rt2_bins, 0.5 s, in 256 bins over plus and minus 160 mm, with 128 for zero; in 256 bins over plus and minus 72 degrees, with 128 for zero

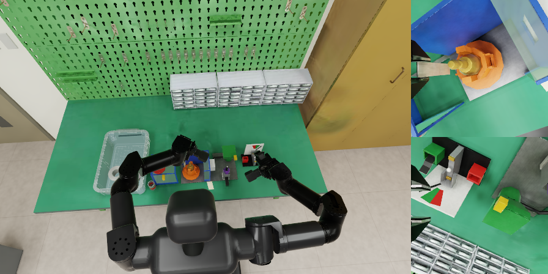R 502 -378 201, 75 11 -65, 56 42 72, 33. L 522 55 176, 6 16 -99, -89 45 2, 18. Camera -109 -39 1425, 53 -3 -85, -8 -100 -1

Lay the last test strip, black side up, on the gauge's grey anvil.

0 104 221 152 142 70 147 174 113 112 181 92 166 154 246
